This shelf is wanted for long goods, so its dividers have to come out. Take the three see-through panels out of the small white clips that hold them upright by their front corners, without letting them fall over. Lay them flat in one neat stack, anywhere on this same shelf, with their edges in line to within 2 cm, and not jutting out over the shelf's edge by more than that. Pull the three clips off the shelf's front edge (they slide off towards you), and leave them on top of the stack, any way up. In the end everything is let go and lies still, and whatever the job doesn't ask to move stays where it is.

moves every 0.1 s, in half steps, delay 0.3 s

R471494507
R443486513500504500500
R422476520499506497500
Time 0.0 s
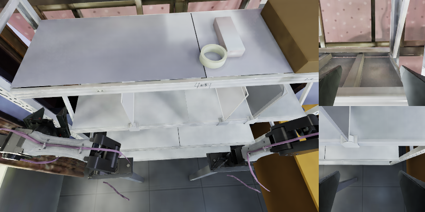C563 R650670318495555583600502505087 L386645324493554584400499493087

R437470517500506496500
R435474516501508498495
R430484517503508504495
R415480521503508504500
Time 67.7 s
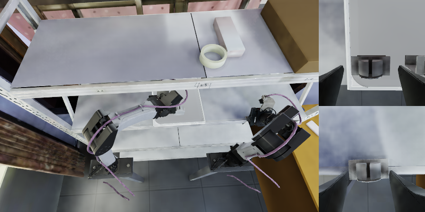C563 R626718344497571570600501504060 L494701352496576564600501505082

R503500477491500500490 L500468453511498501500
R508498468490500497490 L500456430513500500500
R508498472491500495490 L497464446513498498500
R511498465491502495490 L492478442508496497500
R512498459491504495490 L485494429502494501500
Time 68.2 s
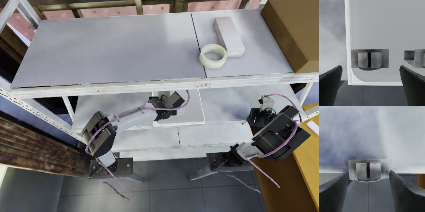C563 R625718343495572569600502505060 L495698348496575566600502504086

R514498460491506495490 L486500432
R516498456494506495490 L464496443
R517498455495502493490 L434496454501494498500
R513494462497500492490 L427498462
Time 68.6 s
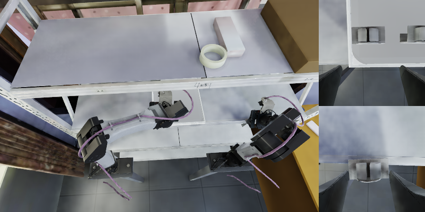C563 R624719338493575566600504506060 L497693336497573569600502503086

R487478473495498488490 L426498468498498499500
R462462478491498486490 L416506470
R460462481490498485490 L423510471494502503500
R457462487488502485490 L424510476494502503500
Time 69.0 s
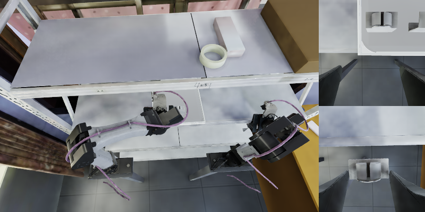C563 R625718332494577564600505503060 L489690331497572569600499505086

R448464482485506490490 L426516477493504505500
R442462481483508489490 L424520476490506506500
R446458483485510490490 L429520476490506506500
R446458483487514491490 L433522476490506506500
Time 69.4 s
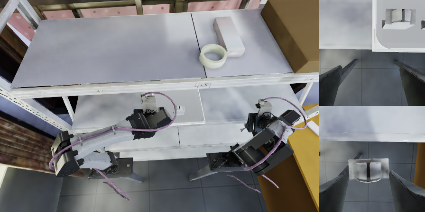C563 R616712331496579561600499507060 L479688328498572570600497506086

R450450487489516490490 L436524475490506506500
R478456495495516488490 L454524480492506507500
R482448500501518489490 L456524481492506507500
R471440499503516490490 L451528481491506509500
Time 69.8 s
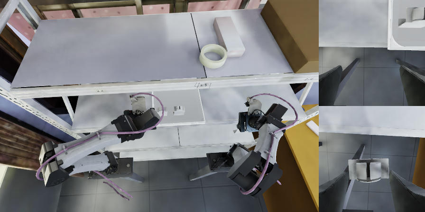C563 R600706327496584553599498511060 L468687326498572569600496507086

R460432499505512491490 L446528478491506509500
R459426505510514494490 L446524478492506507500
R456426506514516496490 L448526479492506507500
R463436506513518498490 L454528480490506506500
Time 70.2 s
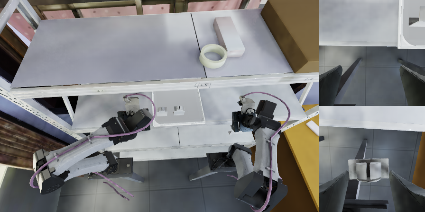C563 R592701326496586551599497512060 L461687326498572569600497507086

R460436511515520501490 L461528480490506506500
R456436515519520503490 L462530478490508506500
R466442518519520503490 L470530480492508507500
R464450526521522502490 L472530481492506507500
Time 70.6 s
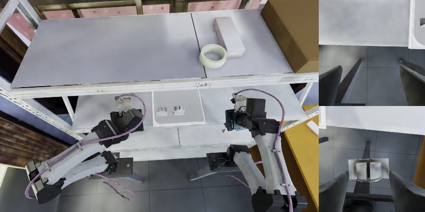C563 R581694326494584553599499514060 L454686325497572569600496507086

R456454533524520501490 L474530482492506507500
R458458537524518501490 L474530482490504506500
R459460548528522503490 L477530483490506506500
R454462557533524502490 L479530484490506506500
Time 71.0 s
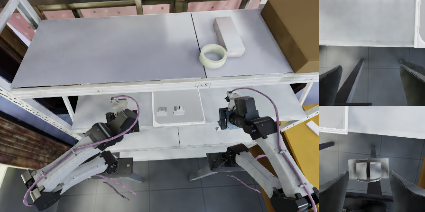C563 R570690327490581557599501516060 L450686324498571570600496507086

R449466559535522502490 L482530484490506506500
R454472562534524500490 L484528483491506504500
R459474569537524499490 L486530484491506504500
R461480570536522496490 L486530484491506504500
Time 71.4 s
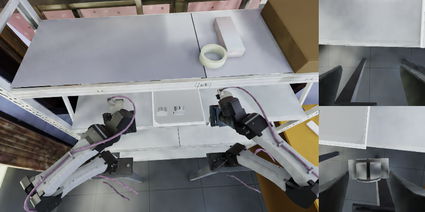C563 R560688332489576564599502515060 L447686323497571570600497507086

R482486552526520493490 L488530485491506504500
R491506547513518493490 L490530485491504504500
R487516554507514495490 L490530485491504504500
R482522556502510496490 L492530485491504504500
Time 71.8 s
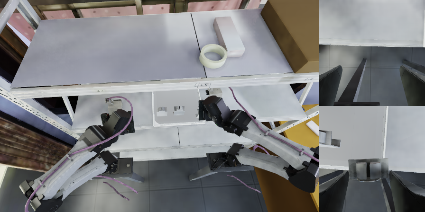C563 R547687342491565576599502511060 L445686323497571570600497507086

R490516545500508496490 L492530485491504504500
R497512537495506497490 L492530485491504504500
R500506534491506500490 L491528486491504504500
R499500536491504500490 L493528487492504503500
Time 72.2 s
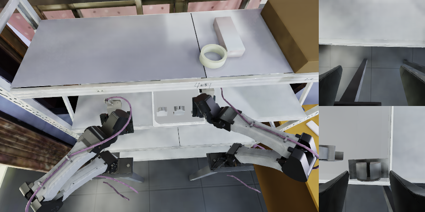C563 R543694349495566575600499507060 L444686323497571570600498507086

R495486531496502503490 L493528487492506503500
R495484527499502502490 L496528486492506503500
R499484524499502502490 L498528487492506503500
R500488525498502499490 L498530487492504503500
